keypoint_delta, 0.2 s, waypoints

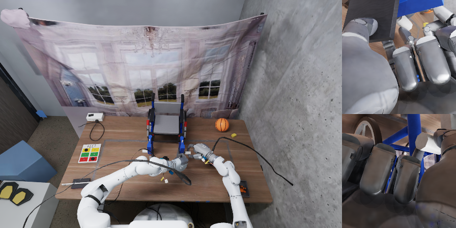R 158 1072 618, -54 83 16, 2 20 -98, 17, tips -52 -143 232, -49 -169 232, -25 -138 135, -4 -141 131, 14 -147 123. L 89 1064 569, 0 47 88, 100 -1 1, 5, tips -55 155 215, -56 170 217, -30 148 124, -9 149 120, 11 155 112. Camera 1244, 3 74 67, 100 -3 0

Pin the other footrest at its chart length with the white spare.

R498498499499503483498496517i500500500m500500500 L500500500495500500505500500t500499500
